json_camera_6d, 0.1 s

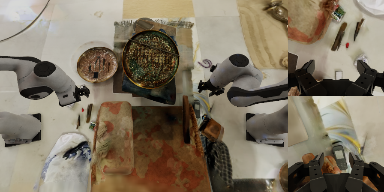R 362 -20 935, -5 37 93, 93 35 -9, 52. L -361 13 889, 1 34 94, -94 32 -11, 85. Camera 1017, -1 -34 -94
{"right": {"position": [0.362, -0.020, 0.935], "rotation": [0.355, -0.860, 0.365, 0.933, 0.348, -0.088], "gripper": 0.052}, "left": {"position": [-0.361, 0.013, 0.889], "rotation": [0.337, 0.883, -0.327, -0.941, 0.320, -0.105], "gripper": 0.085}}

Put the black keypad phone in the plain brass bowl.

{"right": {"position": [0.354, 0.033, 0.958], "rotation": [0.213, -0.912, 0.351, 0.977, 0.204, -0.063], "gripper": 0.052}, "left": {"position": [-0.361, 0.013, 0.889], "rotation": [0.337, 0.883, -0.328, -0.942, 0.320, -0.105], "gripper": 0.085}}
